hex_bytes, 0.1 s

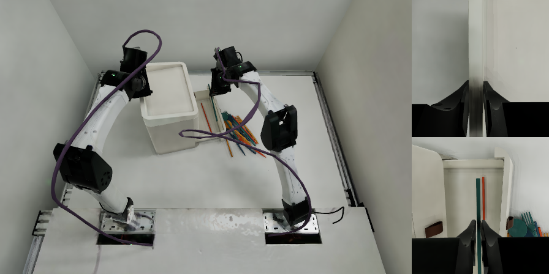R 30 806 687, -42 78 46, 91 34 25, 4. L -239 687 591, -17 70 69, 97 0 24, 15. Camera 950, 0 87 50, 100 0 0

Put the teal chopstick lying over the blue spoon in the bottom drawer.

7C07B686480C7FB7FAFFF800800800800800800FFF
